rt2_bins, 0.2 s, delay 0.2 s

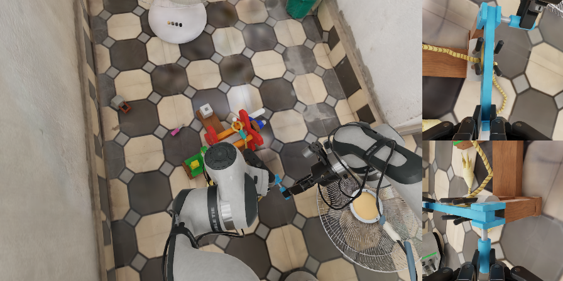R 330 -221 139, -23 67 -71, 22 -67 -71, 15. L 343 -67 156, -23 -28 -93, -89 -34 32, 15. Camera 308 115 1003, 27 -14 -95, -21 -97 8

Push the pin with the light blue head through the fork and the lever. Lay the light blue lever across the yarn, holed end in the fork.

0 131 129 128 128 128 128 255 128 128 128 128 128 128 255
